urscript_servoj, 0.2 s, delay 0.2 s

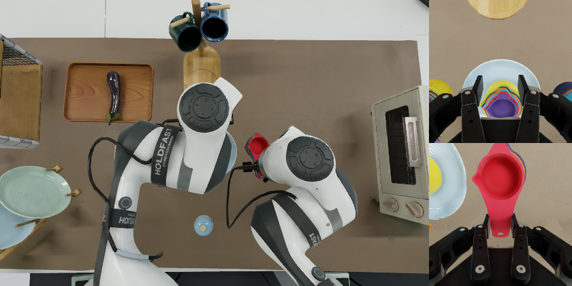R joints 23 4 5 -126 -1 129 25, 466 -150 87, -2 1 -100, 8 -100 -1, 35. L joints 91 -46 -112 -87 -40 113 -19, 590 17 123, 14 2 -99, 8 -100 -1, 50. Camera 461 -5 753, 11 0 -99, 0 -100 0
servoj([0.4071, 0.0676, 0.0811, -2.1965, -0.0130, 2.2513, 0.4416]) # right
rq_move(154) # right
servoj([1.5877, -0.8081, -1.9607, -1.5185, -0.7005, 1.9715, -0.3304]) # left
rq_move(110) # left

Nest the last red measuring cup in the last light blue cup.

servoj([0.3958, 0.0664, 0.0880, -2.1949, -0.0195, 2.2457, 0.4421]) # right
rq_move(254) # right
rq_move(111) # left
